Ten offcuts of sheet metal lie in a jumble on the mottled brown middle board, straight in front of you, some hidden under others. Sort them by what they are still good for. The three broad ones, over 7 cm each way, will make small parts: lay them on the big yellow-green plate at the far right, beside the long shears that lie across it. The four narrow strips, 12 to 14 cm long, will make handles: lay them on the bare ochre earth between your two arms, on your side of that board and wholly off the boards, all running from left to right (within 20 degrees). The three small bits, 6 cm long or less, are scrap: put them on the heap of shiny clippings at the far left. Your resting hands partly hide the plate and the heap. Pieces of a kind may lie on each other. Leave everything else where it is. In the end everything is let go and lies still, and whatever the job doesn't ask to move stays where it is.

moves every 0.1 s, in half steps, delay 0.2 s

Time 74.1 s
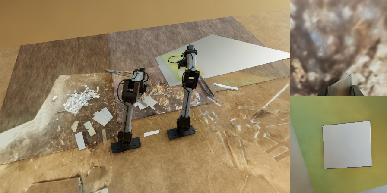C553 R584759521495592538600503506089 L489779463499600499599501486019

R512494500 L506410525520500497500
R512494500 L506416523517500495500
R512494500 L506416521517500495500
R511492502 L506416521519500495500
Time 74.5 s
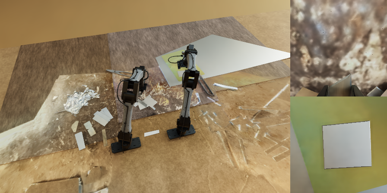C553 R584758521495592538600503506089 L489774463499600499599501486019

R507492503 L506418521520500497500
R503496504 L506422523520500497500
R500506500 L506424525521500494500
R498508500 L507428527521500494500
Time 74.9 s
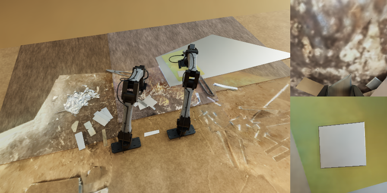C553 R586757521495592539600503506089 L489772462499600497599501486019

R500508500 L506430525521500494500
R498508500 L506430525522500496500
R500508500 L506430525522500496500
R500508500 L506440523518500497500
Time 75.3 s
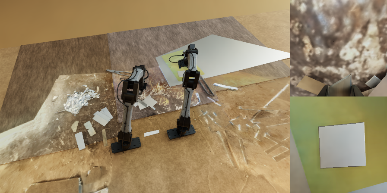C553 R586757521495592539600502506089 L489771462499600498599501486019

R500506500 L502462514512500498500
R500506500 L501490504
R500506500 L499506496
R500506500 L499508496
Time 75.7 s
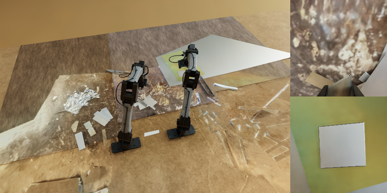C553 R586757521495592539600502506089 L490762465501600507599500486019

R498506500 L499508496
R500506500 L499508496
R500506500 L499508496
R500506500 L501508496
R500506500 L501508496
R500506500 L499508496
R500506500 L501508496
R500506500 L500506498
R498506500 L500504500
R500506500
R500506500
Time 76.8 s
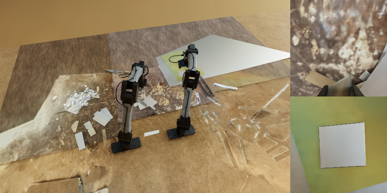C553 R586757521495592539600502506089 L490762465501600507599500486019

R500506500
R500506500
R500506500 L475502496500496500500
R500504500 L448502492502492500500
L421498491504486499500
L410482493510486498500
L412472494512486498500
R486498488498496498510 L414472494512488498500
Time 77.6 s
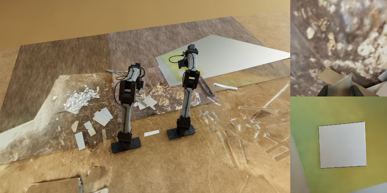C553 R586757521495592538600503506089 L481766463500600504600500492019

R473496474496492499510 L416478494510490500500
R463494462494488499505 L415482492510490500500
R469468471502490498500 L442482495508494499500
R452440467508484497500 L442480495508494499500
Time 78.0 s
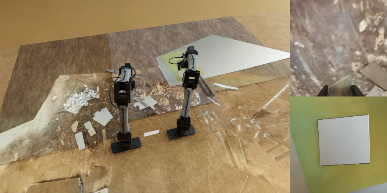C553 R585763518494594533600504506098 L466765461499600508600501501019

R436432456506480497500 L436480494510494498500
R423440442501476496500 L420480493512490500500
R440450457504480497500 L439480496510492500500
R444456455504480497500 L442480495510494500500
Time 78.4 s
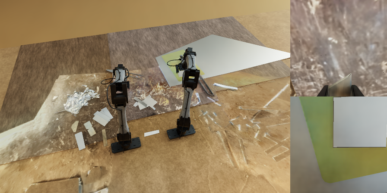C553 R580762512493595530599504512098 L455765460499600509600501507019

R440460447501480496500 L436482494510494500500
R432458434499478496500 L421482491510490500500
R441456453503480495500 L438480494508492501500
R443456453503480495500 L440480496508494501500
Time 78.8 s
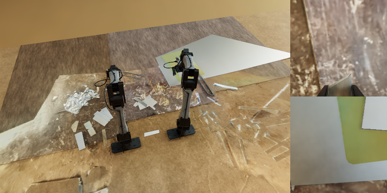C553 R571760504491596525598504521098 L444765458498599511599501513019

R444462444501480496500 L437480496510494500500
R438466431499478494500 L420480497512490500500
R449464448501482494500 L436480503510492500500
R448464446501480494500 L438482504510494500500
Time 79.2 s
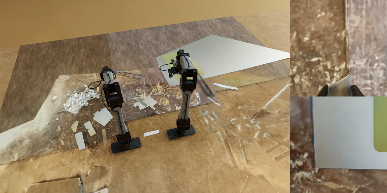C553 R564758498489597522596504529098 L435765456497599512598501518019

R447468438499480494500 L433480509512494502500
R441470425497478492500 L418484508512490502500
R452470443499482494500 L431490510511492502500
R454470443501482494500 L433496509508494501500
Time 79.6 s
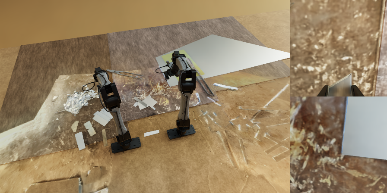C553 R553757489487598518592505539098 L422763453496599515597500525019

R453472437499482492500 L429500510508494499500
R445472426496480490500 L414500506508490501500
R456472442501482492500 L434500505506492501500
R458474442501484492500 L436500505506494501500
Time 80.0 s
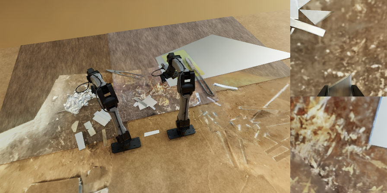C553 R545755480488598513588505547098 L410763453493598518595501531019

R457476434499484492500 L428498506506492501500
R449476425498482490500 L413500502506490501500
R458476442501486494500 L431502499506492499500
R462476443501488494500 L435504499506492499500
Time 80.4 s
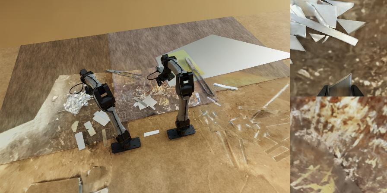C553 R536754472489599508582504557098 L399763452491598520593501537019

R459478436499486492500 L431502501506492499500
R451478427498484490500 L415502502506490501500
R460478442501488494500 L433504499506492501500
R464488443501490494500 L433504499506492501500
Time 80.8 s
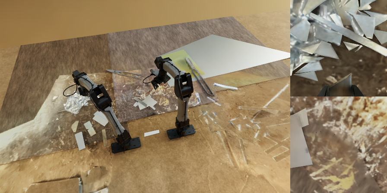C553 R527753464491600504577504564098 L387763451489597521590501543019

R465496439501488492500 L431502501506492501500
R465500435500488490500 L423502503506492501500
R468496440501488492500 L433508497506492499500
R483502456501492494500 L443510499506494499500
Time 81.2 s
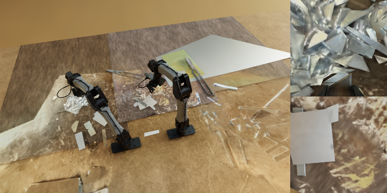C553 R519753456493600501571504571098 L376763449487597522588501548019

R493508469503494493500 L456506501506496499500
R500512474503494493500 L462504504504496501500
R499510480505494495500 L468504503
R499508482503496495500 L472506503
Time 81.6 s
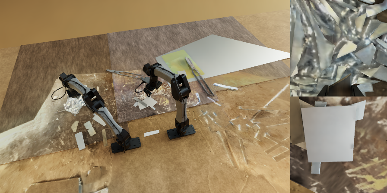C553 R514756450496600498566504575098 L367764448485596522585501552019

R499506482503496495500 L472508501504498499500
R499508484503496495500 L472508501
R499512482503494495500 L474508500504496499500
R501512484503494495500 L476508502
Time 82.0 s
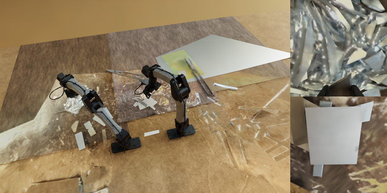C553 R513758449497600498565504576098 L364764448485596523585501553019

R503508483501496496500 L482508501
R504502487 L488508502
R504500489 L492506501
R504500489 L494506501
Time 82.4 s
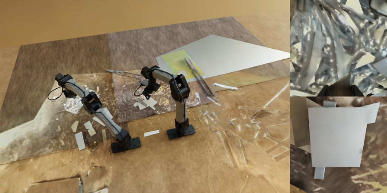C553 R512760448497600498564504577098 L361764448484596523584501555019

R504500489 L494506501
R504500489 L494506503
R505498491 L494506501
R503494495 L498506500
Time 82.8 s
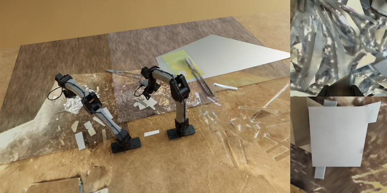C553 R512760448498600498563503577098 L361764448484596523584501555019

R502492500
R500490500
R500492500
R500496500
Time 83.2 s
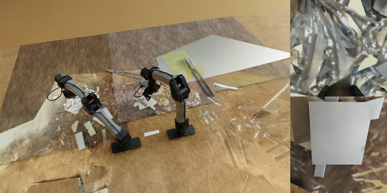C553 R513761447499600498562502578098 L360765448485596524584500555019

hold
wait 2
R505522495500504500500
R510544488498506502500
R515566481494510501500
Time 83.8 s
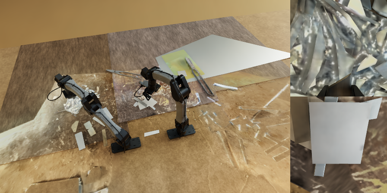C553 R513760447498600499563502578098 L360765448485596524584500555019

R517576479492512501500
R513560482492510503500
R510558484492508501500
R505562491492508503500
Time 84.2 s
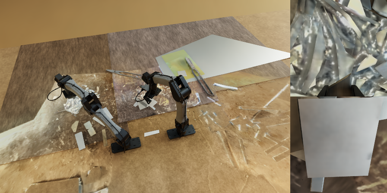C553 R515771445498600500565501576098 L360765448485596524584500555019

R505552491492506503500
R508542488490504500500
R507532491490504500500
R505530495490504500500
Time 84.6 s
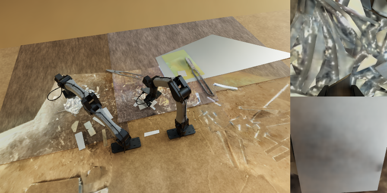C553 R515777444496600502567501574098 L360765448485596524584500555019

R505530493490504500500 L495522507
R505532493488504500500 L490542514
R505530493488504498500 L487564520
R505528493490502500500 L491576520
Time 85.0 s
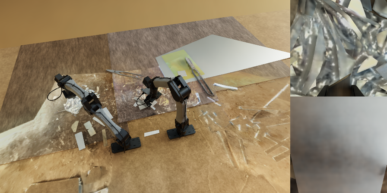C553 R515779444496600502567502574098 L360766449484595525584500555019

R505524495490502500500 L496564515
R505520495490502500500 L498538511
R505520495490502500500 L503516504
R503520495490502500500 L508502499
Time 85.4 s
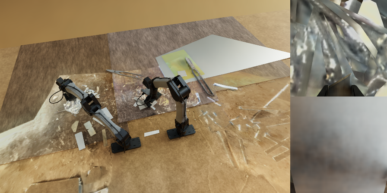C553 R515780444496600501567502574098 L357778451485596524584500555019

R503516495492502499500 L508494499
R499508496 L508494499
R500506498496500501495 L508494499500498500514
R500506498496500501495 L508494499500498500512
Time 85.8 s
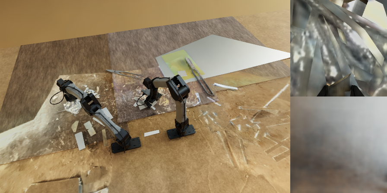C553 R516782443497600498568503573098 L357780451484596524584500555019

R497506496496500501492 L508488499500498500506
R497506496496500501492 L506488499
R497506494496500501492 L504488499
R495506493496498501492 L504488501
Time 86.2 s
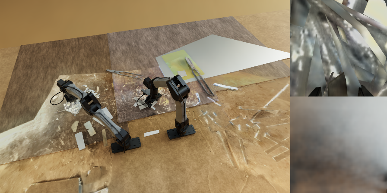C553 R516782444497600499568503573089 L357781451485596524584500555031

R495506493496498503492 L500488502
R493504493496498503492 L499488504
R492504491496498503492 L497488505
R492504491496498503495 L497488505
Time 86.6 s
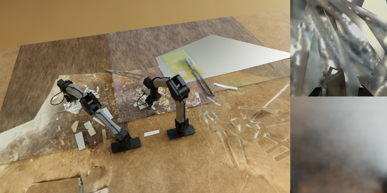C553 R517782444497600499569503573079 L358781450486596523583499555031

R494504491496498503495 L499488504
R491492495499498506506 L502466500
R488480500503500508500 L507446493
R485468505508500511500 L512428484
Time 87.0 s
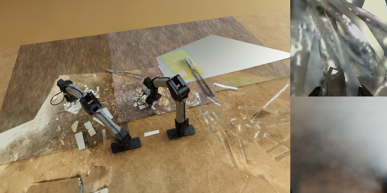C553 R517782444497600499569503573078 L358781450485596523583499556031

R480454512511500514500 L509414480
R480448515514500514500 L502422486
R480426528520500513500 L496424488506500509500
R482406537524500512500 L497428484508500511500
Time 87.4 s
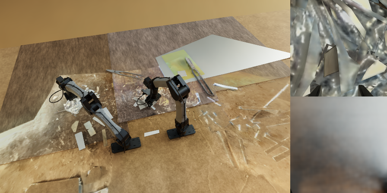C553 R515782443494600497569506573078 L361770448487596523583499555031

R486400537524500510500 L499452484505500507500
R491408532522500509500 L498478486
R498420525519500505500 L496508488
R499430520517500503500 L496526488495502495500
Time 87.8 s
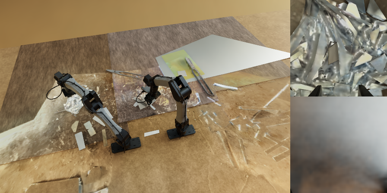C553 R513775444491600499568507573078 L361757447480594527583501555031

R499436520519500503500 L494522491495502497500
R501438520519500503500 L494520491
R503438520517500503500 L495520495
R503436518517500503500 L497518494
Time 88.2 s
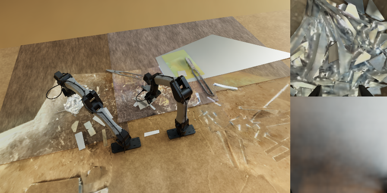C553 R514771443491600498568508573078 L362757447480594528583501555031

R503438520519500503500 L497518494
R502442522519500503500 L497518496
R500448524519500503500 L495518497
R498452525519500505500 L495514497
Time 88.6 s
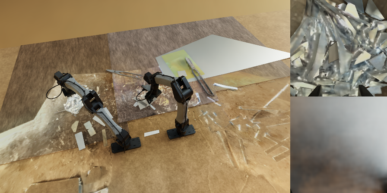C553 R515768442492600497568508573078 L362757447481594527584501554031

R500454524519500505500 L496504499
R500456522519500503500 L496494501
R502456522519500503500 L498490502
R502462522516500501500 L498492500
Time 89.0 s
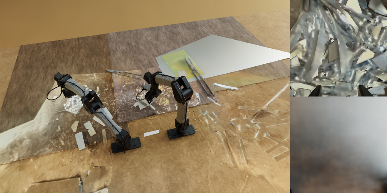C553 R514767442492600497568508573078 L362760446483595526584501554031

R505476515512500500500 L498492500
R506492509508500497500 L498494500
R507500505
R505502503
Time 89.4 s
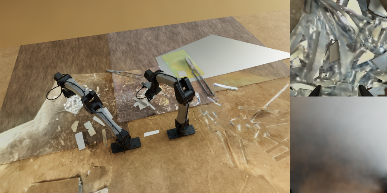C553 R514762444489599503568505573078 L361759447482595526584501554031

hold
hold
hold
hold
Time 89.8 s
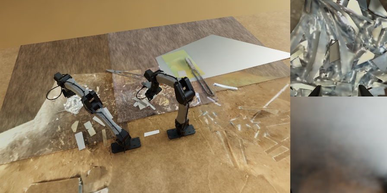C553 R515762445491599505568503573078 L361759447482595526584501554031

R517502515500504502500 L529496501500498498510
R534502535500510502500 L555494503497496496510
R549502551501514504500 L585488500495494495505
R552500554503514504500 L597468508498492498500
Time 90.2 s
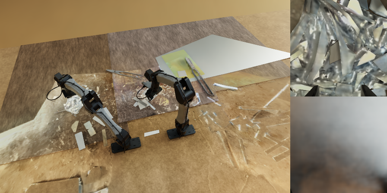C553 R516762446491599505569503572078 L362761446483595525584500555037

R548500559503514504500 L604462515498492500500
R527502540501508504500 L575470512500492502500
R529508542499508504500 L572480506498490500500
R536514547498510502500 L577488499495488497500
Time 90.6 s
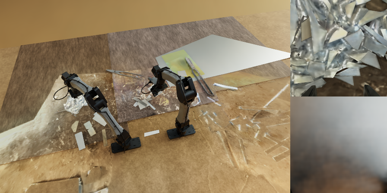C553 R526761455490599509576502565078 L375759446485596523583500556040

R546516557498514502500 L593488501493488497500
R532516543496510503500 L576482508498492500500
R532514543496508503500 L576480506498490500500
R535514549497510505500 L579482501498488498500
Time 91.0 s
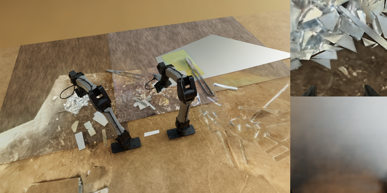C553 R533760462490599512580501560078 L385759446486597519581500559040

R546516557497514505500 L593486501496488499500
R531518541497510505500 L575486502498490498500
R529518540497510505500 L577486499498490498500
R532516547497510507500 L582488494496488499500
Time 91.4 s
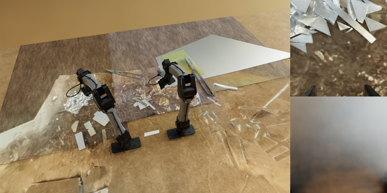C553 R542760471491599515585500552078 L398757448487598517579500561040

R544516560497514507500 L596490494493488497500
R533520541495510507500 L579488497496490499500
R531520537495510507500 L576490493496488499500
R532520543495510507500 L580492491493486497500
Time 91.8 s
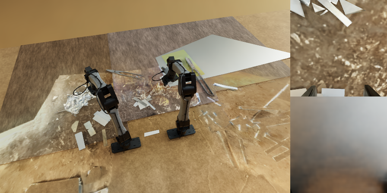C553 R549760479492598518589499546078 L410755449488598515578500563040

R544520556497514507500 L596492490493488497500
R533524537495510507500 L576492493496490499500
R532526535495510507500 L573490490496488499500
R534524543495512507500 L577490489496486499500
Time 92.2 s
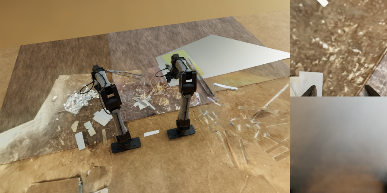C553 R557759487493598520592499539078 L422754449489599512576500565040

R544524556495514509500 L593492489493486497500
R533528539495512507500 L575492489496490499500
R531530539495512507500 L571492490496488499500
R532528545495514507500 L577494487496486499500
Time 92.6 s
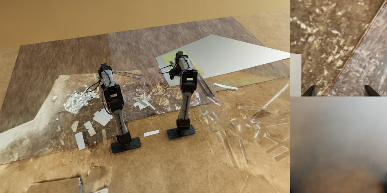C553 R563759493494597522594499533078 L432753450490599510574501567040

R544528556497516509500 L591492489495486497500
R535532539495514509500 L573492488498488498500
R535534537495516509500 L571490488498488498500
R534534543495516509500 L577490487495486497500
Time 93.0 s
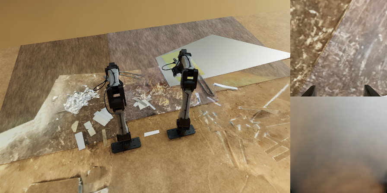C553 R571759501495597524596498528078 L444753451492599508572501569040

R544536556497520509500 L594490490495488497500
R533538539495516509500 L570488496500488498500
R530540534495516509500 L569486501502488498500
R526538534495516509500 L577486501499486496500
